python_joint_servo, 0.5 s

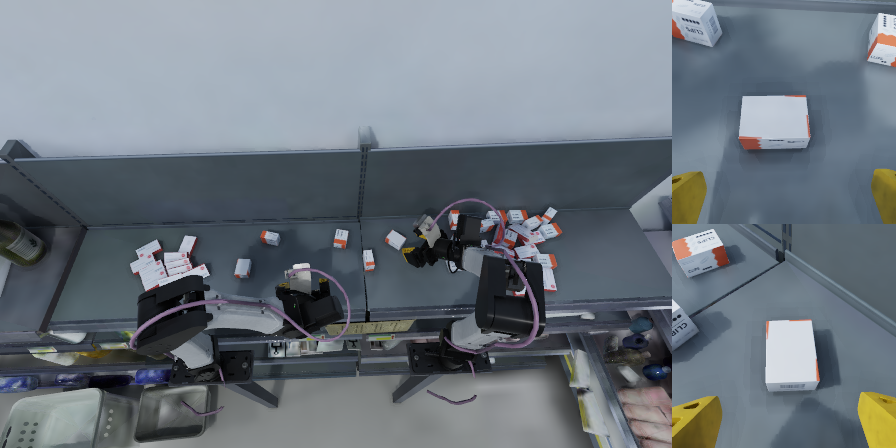R joints -12 85 30 0 -46 -46, 314 -254 59, 54 63 -56, 76 -65 0, 70. L joints -76 92 41 -21 -52 -71, 196 66 59, 81 1 -58, 5 -100 5, 86. Camera -178 -18 953, 54 -1 -84, -4 -100 -1
right.servo_j([-0.205, 1.476, 0.530, -0.004, -0.808, -0.796])
right.gripper.move(0.070)
left.servo_j([-1.323, 1.602, 0.719, -0.375, -0.912, -1.245])
left.gripper.move(0.086)

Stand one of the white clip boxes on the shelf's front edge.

right.servo_j([-0.205, 1.478, 0.530, -0.006, -0.808, -0.796])
left.servo_j([-1.214, 1.683, 0.655, -0.142, -0.928, -1.081])
left.gripper.move(0.085)
